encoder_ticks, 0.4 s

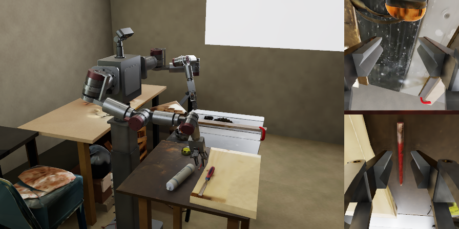R joints 162 -78 -80 -16 19 85 89, 553 -205 25, 5 35 -94, -100 -1 -6, 25. L joints 2 50 -14 -120 -78 90 75, 386 261 194, 26 -14 -96, -15 97 -18, 49. Camera 942 -1736 901, -32 88 -34, 94 34 0
3895,1163,1136,1868,2264,3014,3059,25,2075,2621,1892,683,1158,3075,2897,49

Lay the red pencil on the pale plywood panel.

3894,1161,1137,1874,2266,3002,3057,24,2075,2621,1892,683,1158,3075,2897,50
